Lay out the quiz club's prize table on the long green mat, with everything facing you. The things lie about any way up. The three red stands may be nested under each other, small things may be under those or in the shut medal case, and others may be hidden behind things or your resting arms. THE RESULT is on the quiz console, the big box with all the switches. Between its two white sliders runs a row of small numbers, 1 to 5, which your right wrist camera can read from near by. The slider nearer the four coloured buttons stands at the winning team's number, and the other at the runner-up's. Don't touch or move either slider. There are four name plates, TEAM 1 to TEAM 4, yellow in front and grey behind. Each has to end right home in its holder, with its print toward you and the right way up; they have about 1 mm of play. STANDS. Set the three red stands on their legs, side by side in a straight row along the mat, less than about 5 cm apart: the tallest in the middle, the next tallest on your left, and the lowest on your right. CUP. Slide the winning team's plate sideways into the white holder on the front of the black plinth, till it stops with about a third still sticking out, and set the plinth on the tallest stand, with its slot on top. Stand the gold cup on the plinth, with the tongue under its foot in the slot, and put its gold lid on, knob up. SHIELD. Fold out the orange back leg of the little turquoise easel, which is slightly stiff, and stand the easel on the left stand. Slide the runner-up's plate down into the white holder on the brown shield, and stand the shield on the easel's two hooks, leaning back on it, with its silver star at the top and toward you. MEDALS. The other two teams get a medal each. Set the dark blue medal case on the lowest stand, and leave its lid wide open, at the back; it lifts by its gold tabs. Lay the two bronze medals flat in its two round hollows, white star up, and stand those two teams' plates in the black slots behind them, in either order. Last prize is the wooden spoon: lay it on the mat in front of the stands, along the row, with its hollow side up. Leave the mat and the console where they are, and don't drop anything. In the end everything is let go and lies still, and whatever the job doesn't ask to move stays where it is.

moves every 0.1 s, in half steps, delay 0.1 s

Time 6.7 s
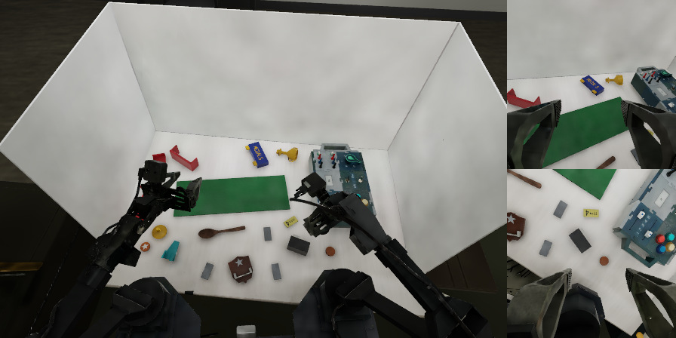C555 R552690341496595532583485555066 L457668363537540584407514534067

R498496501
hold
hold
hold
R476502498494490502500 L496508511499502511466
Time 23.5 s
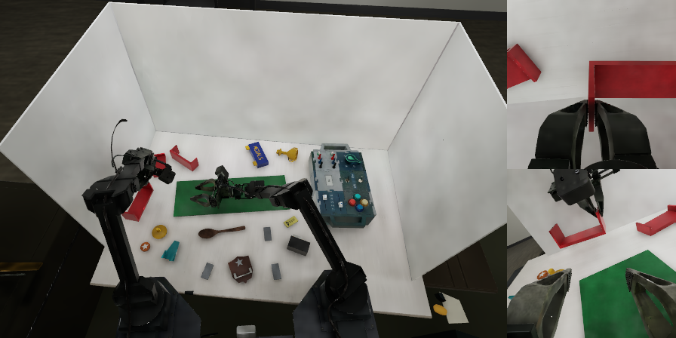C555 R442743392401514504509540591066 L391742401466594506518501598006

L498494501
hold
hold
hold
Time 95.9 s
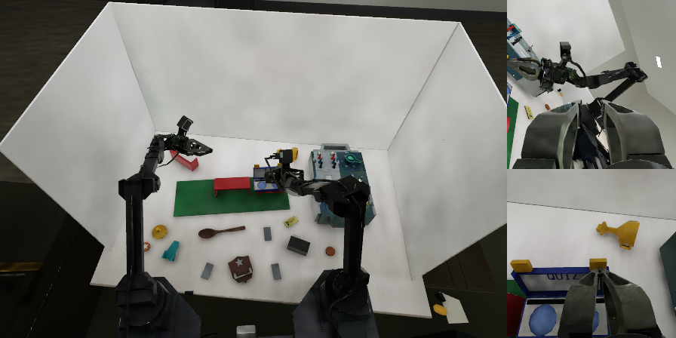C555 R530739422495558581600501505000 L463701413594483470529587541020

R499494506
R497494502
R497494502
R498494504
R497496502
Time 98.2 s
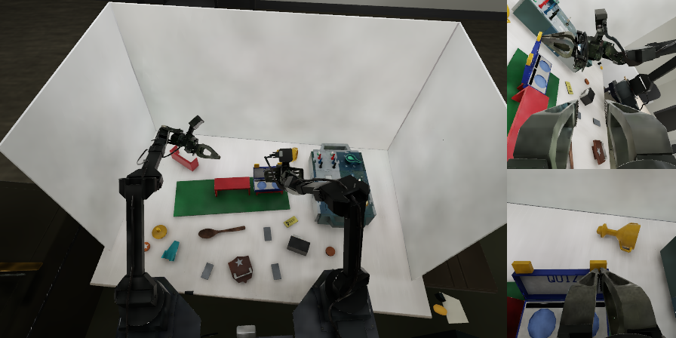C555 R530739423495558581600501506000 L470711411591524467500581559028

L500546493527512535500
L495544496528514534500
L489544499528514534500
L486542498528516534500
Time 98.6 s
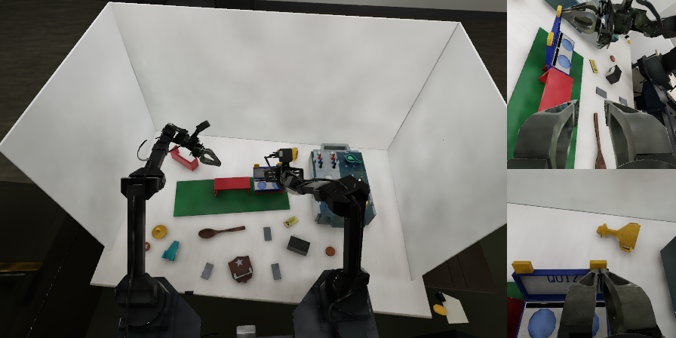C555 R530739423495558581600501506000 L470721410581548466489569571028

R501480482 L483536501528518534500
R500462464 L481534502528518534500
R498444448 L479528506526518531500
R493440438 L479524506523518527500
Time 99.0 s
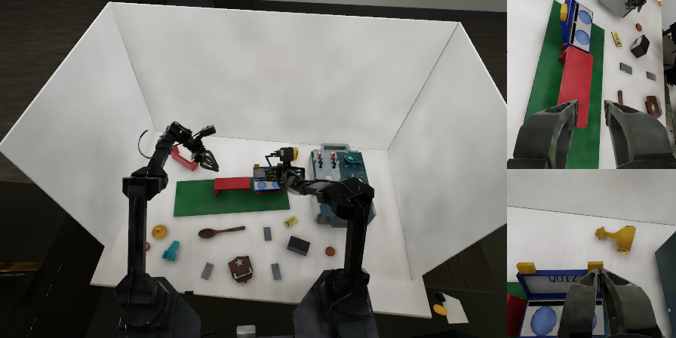C555 R531734421495557582600500506000 L467729410566568468485554583028

R491450442500500503500 L479518506519514521500
R466472463502500509500 L479510509520514520500
R441488482504498512500 L479508509520514520500
R423496491507496512500 L479510509519514521500
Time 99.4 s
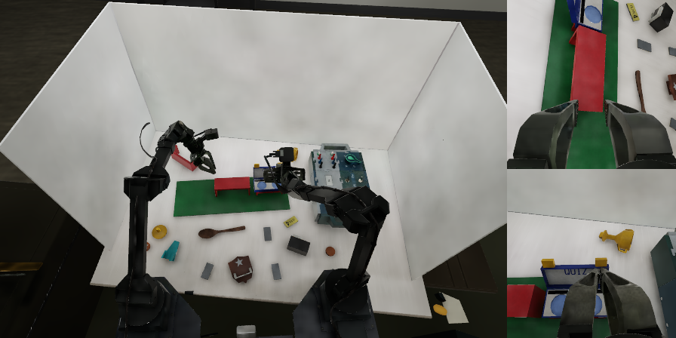C555 R527725414494556583600503506000 L463733411554579471487542590028

R413498499508496514500 L477508510519516521500
R411504503509496516500 L477506510519516521500
R410508501508494514500 L477506510519516521500
R410508498508492514500 L475502514519516521500
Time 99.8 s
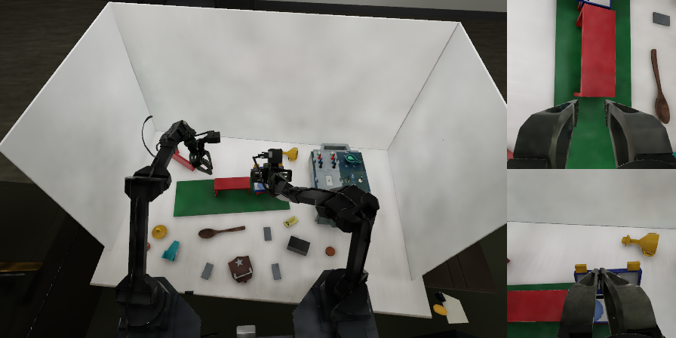C555 R513723415487550586599512508000 L459736412541588475491531595028

R409508497508492517500 L475502514519518521500
R412510494507494515500 L475500514517518519500
R411510490507492515500 L474498515517518519500
R411510485508492517500 L474498515516518521500
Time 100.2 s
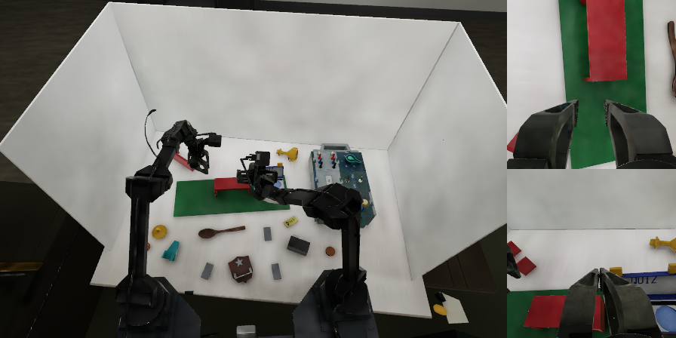C555 R498723415480544588597522512000 L455738414528594480498521598028

R412510484508490517500 L473498518516518521500
R411510480505490516500 L475492519516518521500
R413512476505490516500 L473490521519518521500
R412510474506490518500 L474490522519518521500
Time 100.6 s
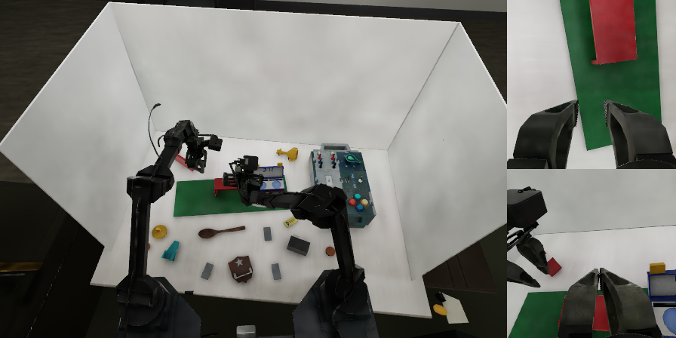C555 R484724413471537588593532517000 L450739417515598485507514599028

R414510470506490518500 L476488521516520521500
R414510467503488518500 L476488521516520521500
R418510465503488518500 L474486522516518521500
R417510460503488518500 L475484524516520521500
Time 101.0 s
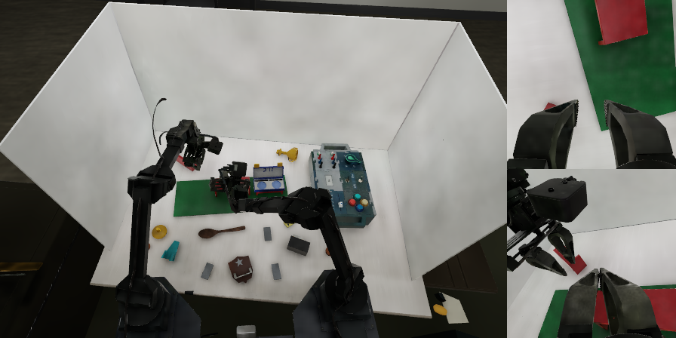C555 R470725408463531587588542523000 L446739420502600493517507598028

R417508458503488518500 L474484522516520521500
R418510455503486518500 L477482523516520521500
R422510454502486519500 L477482525516520521500
R421510450502486519500 L478482524513520520500
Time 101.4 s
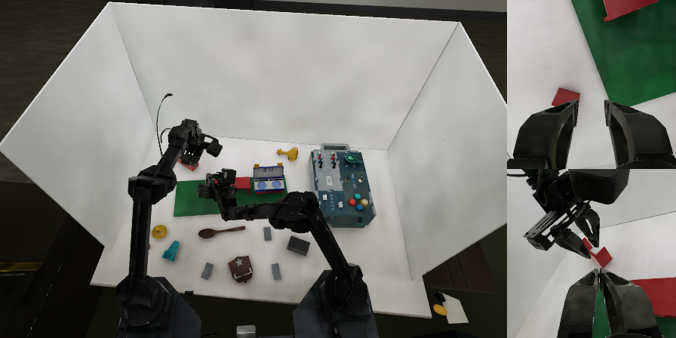C555 R456726402454524585580552529000 L441737424490600501529502596028

R424512450502486519500 L478480527513520520500
R448506465501490512500 L474478532515524523500
R473508478501494504500 L472476539519528528500
R491506492 L473486543519532531500
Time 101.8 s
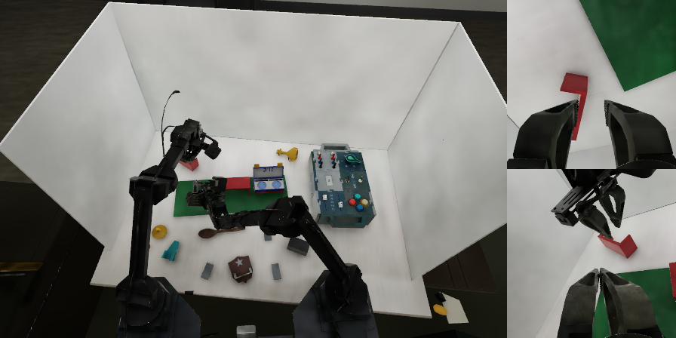C555 R446727396446519582573559534000 L437736428479597510541499591028

R496502495 L470496543516532531500
R498504497 L476516531511522521500
R499504496 L481534517505512514500
R498502497 L486544508502506506500
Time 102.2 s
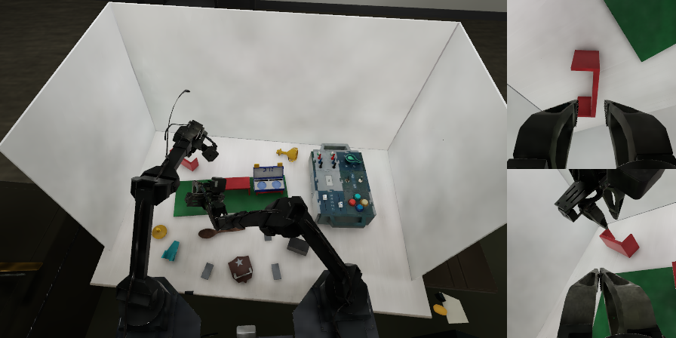C555 R445727395446519582573559534000 L433735435468592523555498584028

R498504497 L487544503
R498502497 L488538504
L487536503
L486532501499500506500
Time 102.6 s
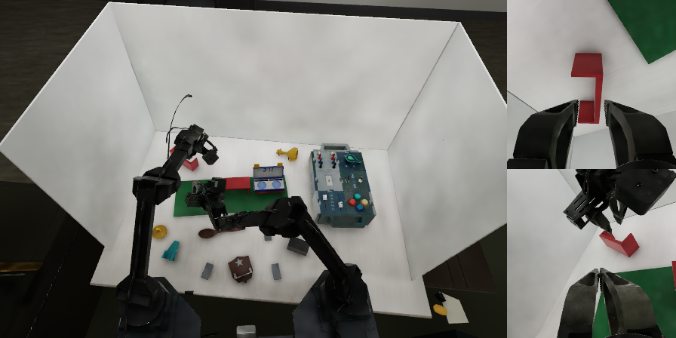C555 R445727395446519582573559534000 L433740436468592524557498582028

L484526502
L484528502
L487526503
L486522501
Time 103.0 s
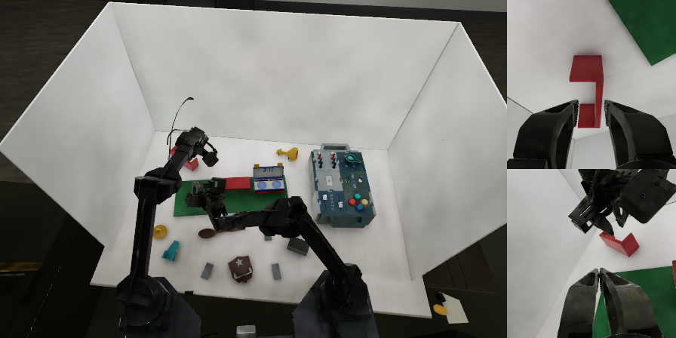C555 R445727395446519582573559535000 L433743436467591524558499581028

L486514501
L486510501
L484514499
L484512499
L486510501
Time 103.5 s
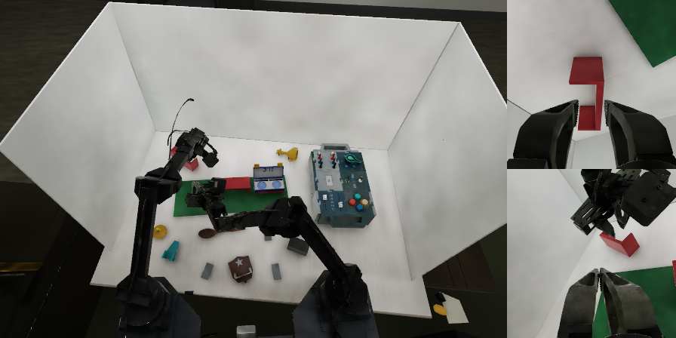C555 R445727395446519582573559535000 L432744436467591525558499581028

L490508500
L494506499
hold
hold
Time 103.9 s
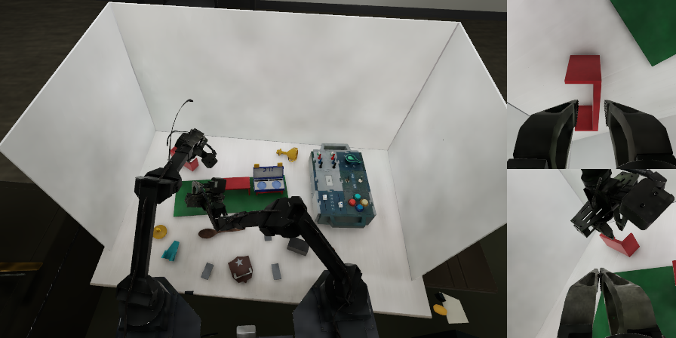C555 R445727395446519582573559535000 L431745436466591524557500582028

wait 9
L490510497501498502500
L481520495501494504500
L478530497
L480534500
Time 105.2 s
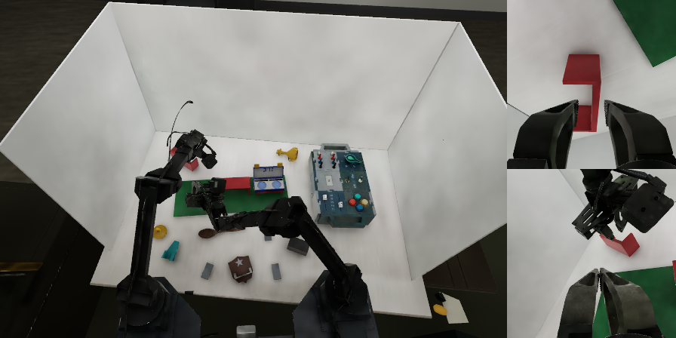C555 R445727395446519582573559535000 L430747436464590525556499583028

L487524503
L488518504
L490512507
L492510509
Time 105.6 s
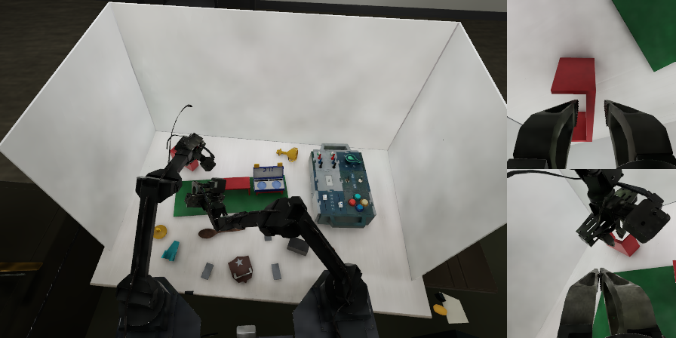C555 R445727395446519582573559535000 L427752436464590523555501584028

L490510507
L492508509
L490510507
L493508508
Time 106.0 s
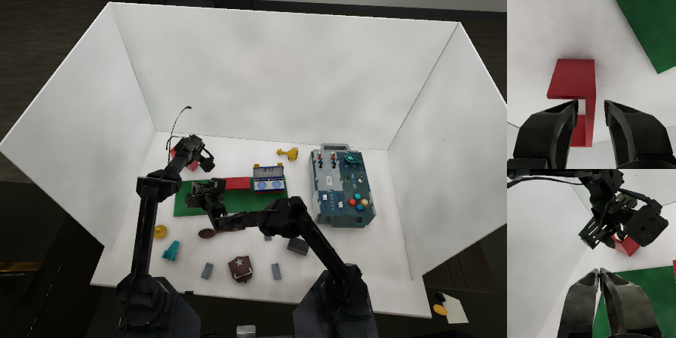C555 R445727395446519582573559535000 L426754437463590523555501584028

L495504506
L496498505
R501496502 L496496505
L498496504
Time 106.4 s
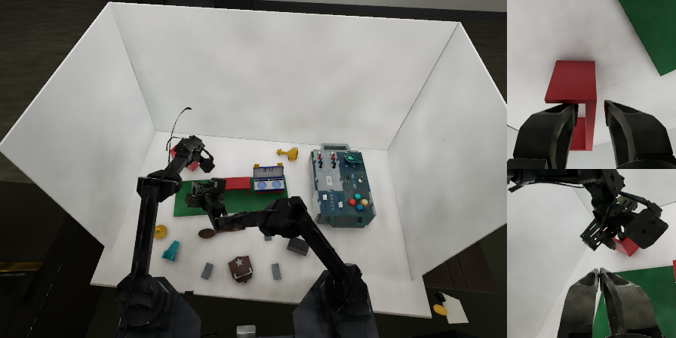C555 R445727395446519582573559535000 L426755437464590523555501584028

L495496504
L498496504
hold
hold
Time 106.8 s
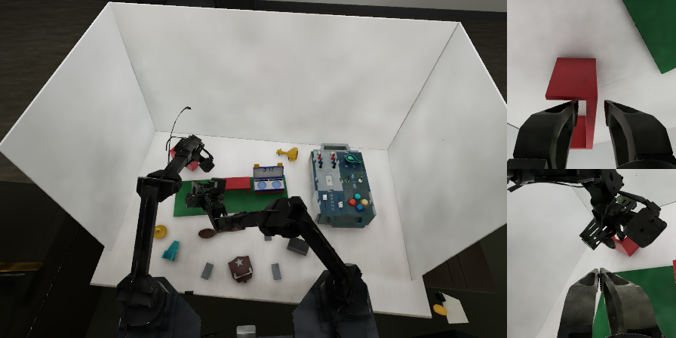C555 R445727395446519582573559535000 L425755438463590523555500584028

hold
hold
L500500500500502500472
L500500500500502500472
L500500500500500500486
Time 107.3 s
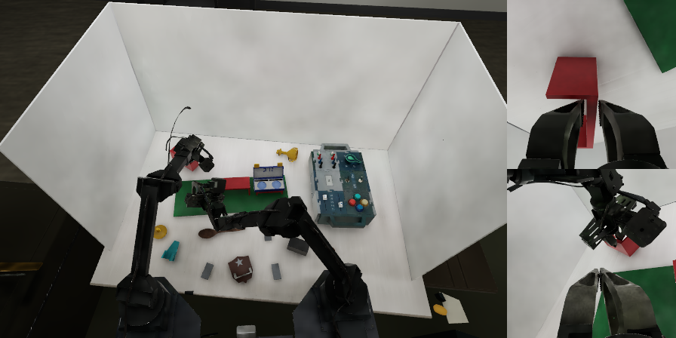C555 R445727395446519582573559535000 L425755438464590524555500583013

L499500498500500500492
L499500498500500500492
L499500498500500500492
R513476487503502498540 L500490497
R526452475505502496540 L500476497
R521452474505500496540 L500476497
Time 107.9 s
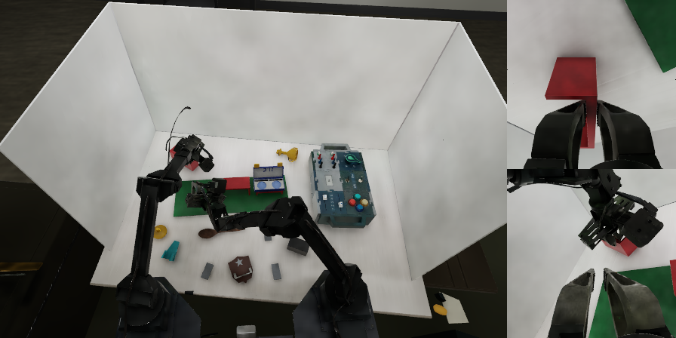C555 R446726394447519582574559534019 L425755438464590524555500583010

R525446471506500498537 L501462502
R534446466506500495523 L505448504
R538440464506502495510 L504442505
R550436457508502494500 L503422508
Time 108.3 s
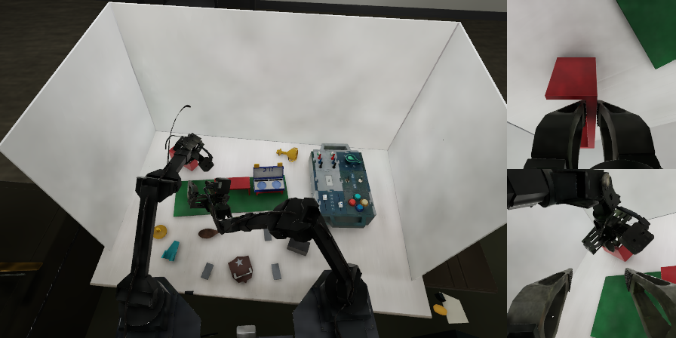C555 R451717390448517583575556535064 L425752437463590522555502583010

R563428451508502494500 L503406508
R551436481508502494500 L508408497506486488491
R531452514507502492500 L508424481503472478491
R516480521504502495500 L511446471502464473491
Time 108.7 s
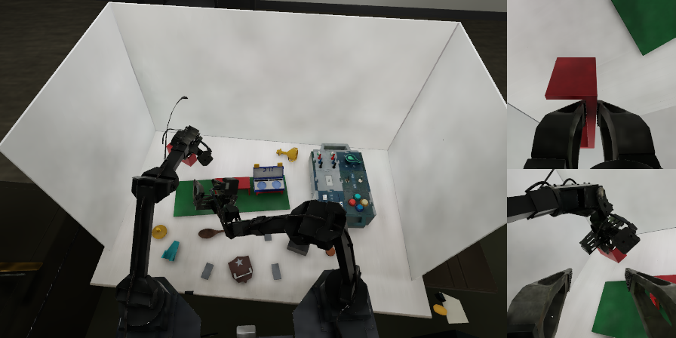C555 R459705384449514585576552538065 L426742435465592520552501586010

R513494517 L513460467501462472491
R506498508 L516468465501462472491
L519470465501464472491
L520470464498464471491
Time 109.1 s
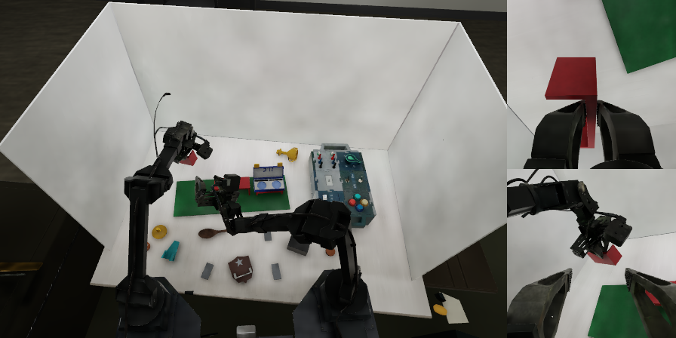C555 R461704386450514585578551537065 L428738429477596512531495595010

R502498503 L522468466498464471491
L523468465497462472491
L526468465497462472491
L528468464494462472491
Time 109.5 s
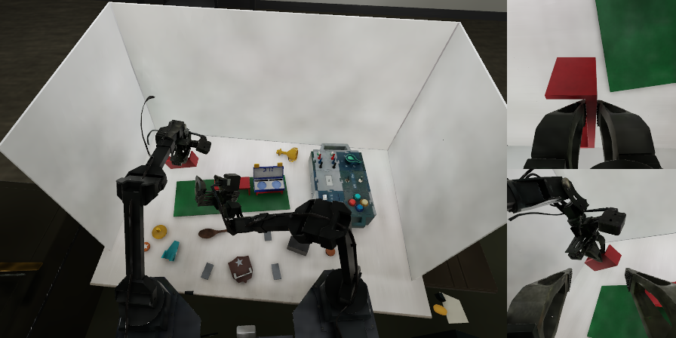C555 R461704386450514585578551537065 L431735423491599506508495600010

L529466465494464472491
L530466467494464472491
L528462468494462472492
L533462467492464473491
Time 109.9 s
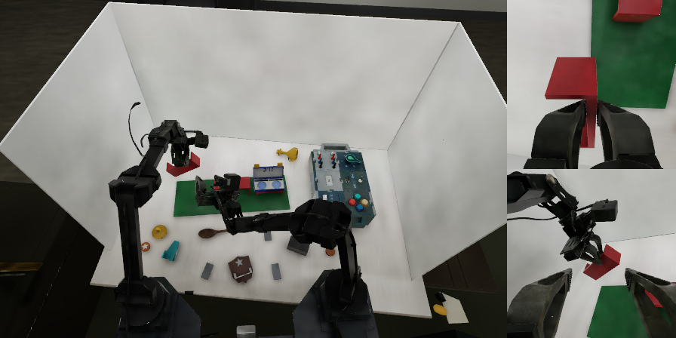C555 R461704386450514585578551537065 L435731417506600501485500599010

L530462470491462472491
L532460470491464472491
L532458470488464471491
L534454472489464473491
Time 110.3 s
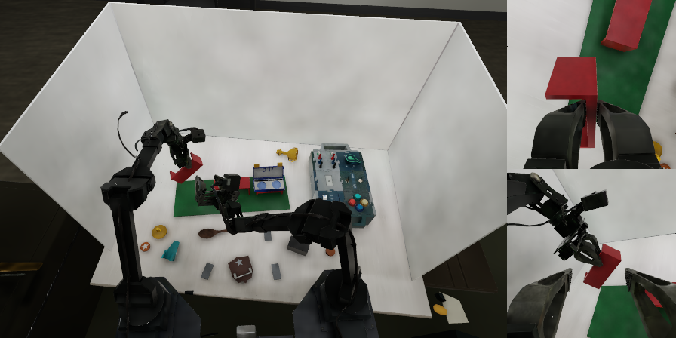C555 R461703386450514585578551537065 L439727412522598497464511593010

L535456470487464473491
L535452473488466471491
L535452473485466471491
L533450474485466471491
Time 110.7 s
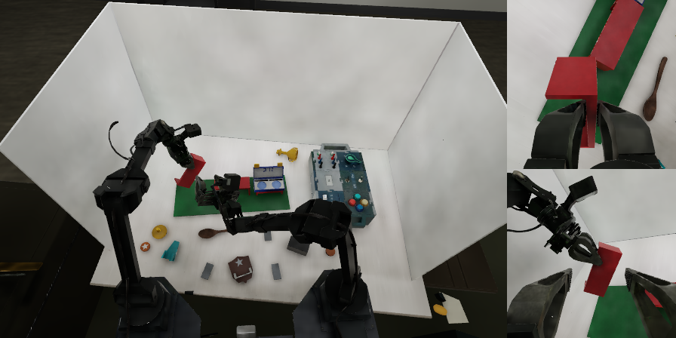C555 R461703386450514585578551537065 L444721407538593496447525581010

L535446476485466471491
L533446477485468471491
L534444479484470469491
L531446478485472471491
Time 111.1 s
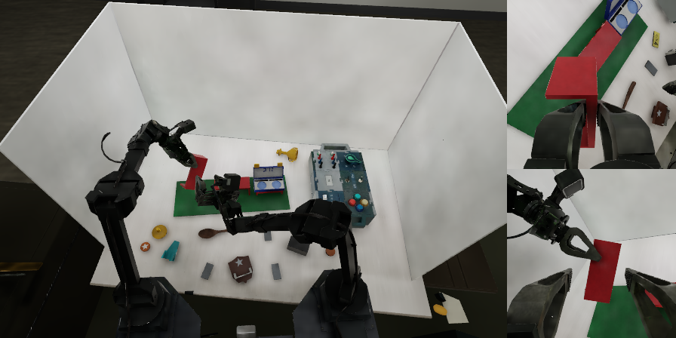C555 R461703386450514585578551537065 L449713403553585496437542566010

L527450482486476475491
L523454487489480479491
L518468491493488485491
L512474493496490488491
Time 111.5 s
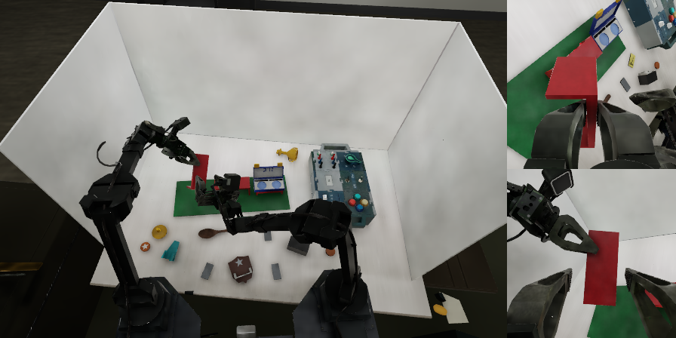C555 R461703386450514585578551537065 L452707400564577497435555552010

L514474492496490488491
L514474492495490486491
L512474493496492488491
L512474493494492489491
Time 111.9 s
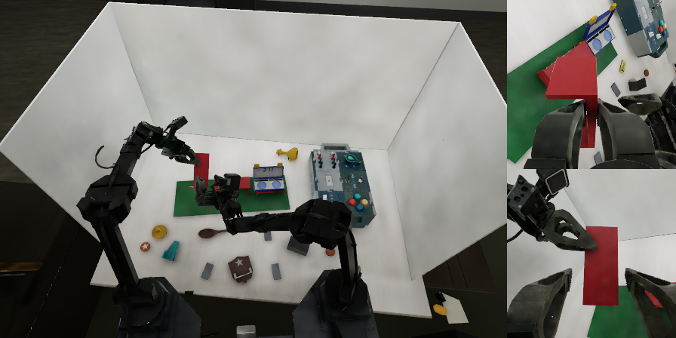C555 R461703386450514585578551537065 L454704399568573499435561546010

L511476494493490488491
L511478494497492490491
L506482495500496493492
L506488498
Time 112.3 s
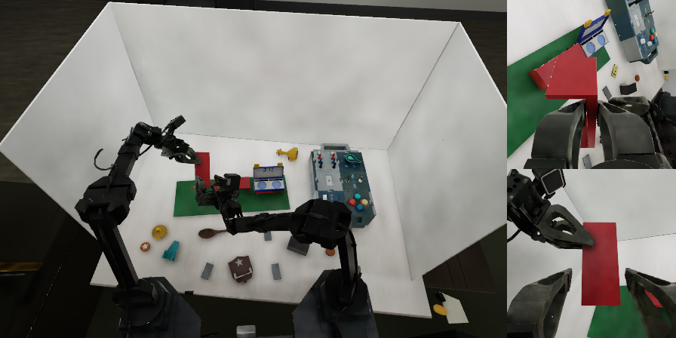C555 R461703386450514585578551537065 L454701399571570499436565542010

L506490498
L506490501
L507490500
L504492499
L506492498
